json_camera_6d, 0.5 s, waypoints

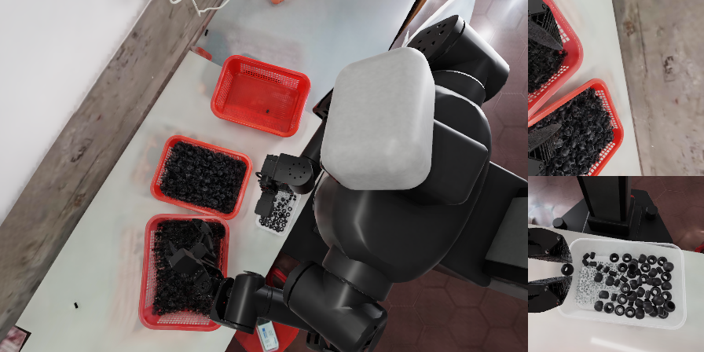R 82 53 1048, 24 26 93, -92 -26 31, 17. L -264 166 891, -57 -51 65, 72 -68 9, 92. Camera 1123, 0 -12 -99
{"right": {"position": [0.082, 0.053, 1.048], "rotation": [-0.321, 0.930, -0.180, -0.916, -0.257, 0.308], "gripper": 0.017}, "left": {"position": [-0.264, 0.166, 0.891], "rotation": [-0.395, -0.518, -0.759, 0.723, -0.685, 0.091], "gripper": 0.092}}

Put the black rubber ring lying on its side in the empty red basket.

{"right": {"position": [0.051, -0.134, 1.005], "rotation": [0.108, 0.945, -0.308, -0.988, 0.137, 0.074], "gripper": 0.013}, "left": {"position": [-0.264, 0.166, 0.891], "rotation": [-0.395, -0.518, -0.759, 0.723, -0.685, 0.091], "gripper": 0.092}}
